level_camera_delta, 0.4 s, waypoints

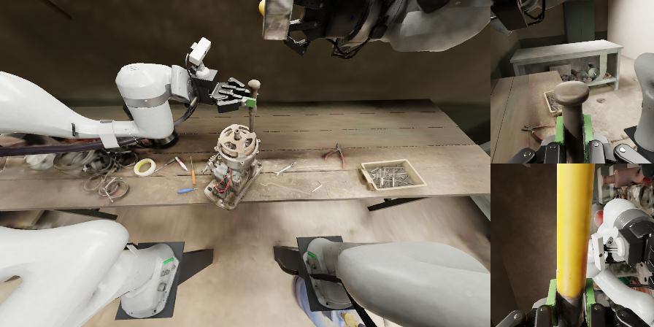R 55 93 408, -100 2 4, 1 100 -9, 28. L 21 251 354, 97 4 -22, -23 2 -97, 19. Camera 697, 0 87 50, 100 0 0

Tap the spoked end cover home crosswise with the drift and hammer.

R533528501488511486472 L424469482500498516481
